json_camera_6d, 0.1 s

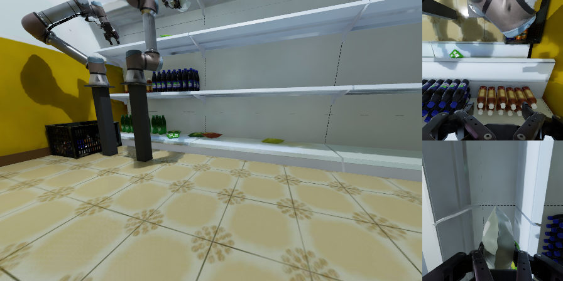R -231 -1004 1129, 10 -30 95, 1 95 30, 48. L -938 -942 1522, 15 76 63, -94 -9 34, 87. Camera -608, 0 -97 -23
{"right": {"position": [-0.231, -1.004, 1.129], "rotation": [0.995, 0.024, -0.093, 0.005, 0.954, 0.300], "gripper": 0.048}, "left": {"position": [-0.938, -0.942, 1.522], "rotation": [-0.317, 0.643, -0.697, -0.936, -0.092, 0.341], "gripper": 0.087}}

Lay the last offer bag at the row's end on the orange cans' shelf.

{"right": {"position": [-0.229, -1.007, 1.150], "rotation": [0.999, 0.007, -0.053, 0.008, 0.957, 0.289], "gripper": 0.048}, "left": {"position": [-0.938, -0.942, 1.522], "rotation": [-0.317, 0.643, -0.697, -0.936, -0.092, 0.341], "gripper": 0.088}}
